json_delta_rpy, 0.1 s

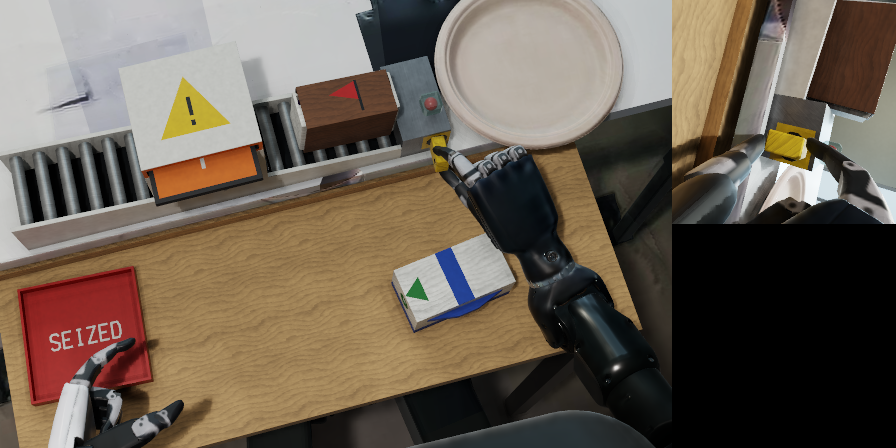R 536 -115 28, 78 50 -39, 29 26 92, 29, tips -13 85 178, -16 134 188, -23 86 125, -40 84 125, -57 84 117. L 342 222 69, 47 -88 -3, 84 46 -29, 82, tips 21 75 170, 20 173 173, 26 105 118, 46 107 114, 62 108 107. Camera 123 74 1121, 31 -5 -95, -17 -99 0

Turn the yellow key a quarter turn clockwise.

{"right": {"position": {"x": 0.3, "y": -0.5, "z": 0.1}, "rotation": {"roll": -0.2, "pitch": 0.1, "yaw": 0.0}, "grip": 0.00}, "left": {"grip": 0.91}}
